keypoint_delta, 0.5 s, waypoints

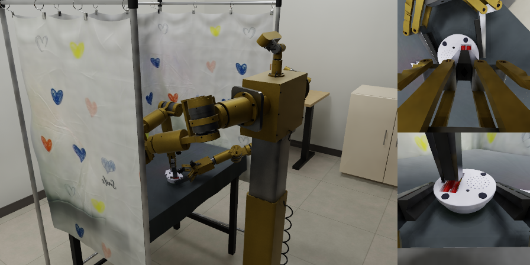R -137 856 1634, -91 32 -27, -28 1 96, 85. L -122 818 1621, 11 99 12, 7 12 -99, 0. Camera 875, 0 34 94, 100 0 0

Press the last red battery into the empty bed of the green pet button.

R500500500488500539512500461 L518506487469500526470495525
